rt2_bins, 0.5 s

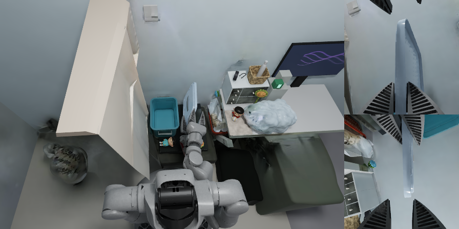R 478 -163 357, 95 -21 -24, 28 91 31, 42. L 522 -106 225, 96 6 28, 16 -92 -35, 22. Camera -128 21 1352, 52 -3 -86, -5 -100 1

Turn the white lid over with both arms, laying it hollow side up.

0 132 104 90 159 147 133 161 127 139 112 65 134 108 255
